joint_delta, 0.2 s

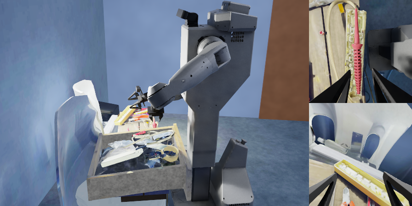R joints 30 -13 2 126 7 -26 -1, 449 -245 135, 94 -1 -34, 10 -95 30, 89. L joints 70 40 -110 -124 54 54 5, 295 -27 92, -6 -33 -94, -100 8 4, 41. Camera 496 1798 879, -10 -93 -34, -99 10 0

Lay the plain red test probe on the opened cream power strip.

L555523490462538505487501
